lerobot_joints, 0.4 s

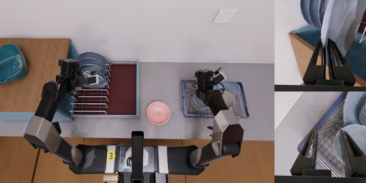R joints 5 94 -75 27 -31 52, 383 -378 244, 57 -46 -67, -76 -61 -23, 30. L joints -13 95 -105 53 11 80, 384 277 323, 67 1 -74, -74 -1 -67, 3. Camera 5 -1 1025, 38 0 -92, 1 -100 1
{"right_j1.pos": 4.9, "right_j2.pos": 93.8, "right_j3.pos": -74.9, "right_j4.pos": 27.2, "right_j5.pos": -31.3, "right_j6.pos": 51.6, "right_grip.pos": 33, "left_j1.pos": -13.0, "left_j2.pos": 95.2, "left_j3.pos": -105.5, "left_j4.pos": 53.4, "left_j5.pos": 11.2, "left_j6.pos": 80.2, "left_grip.pos": 3}

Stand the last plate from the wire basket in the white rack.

{"right_j1.pos": -10.4, "right_j2.pos": 113.9, "right_j3.pos": -109.8, "right_j4.pos": 57.2, "right_j5.pos": -21.1, "right_j6.pos": 60.1, "right_grip.pos": 34, "left_j1.pos": -12.9, "left_j2.pos": 95.2, "left_j3.pos": -105.5, "left_j4.pos": 53.4, "left_j5.pos": 11.2, "left_j6.pos": 80.2, "left_grip.pos": 0}
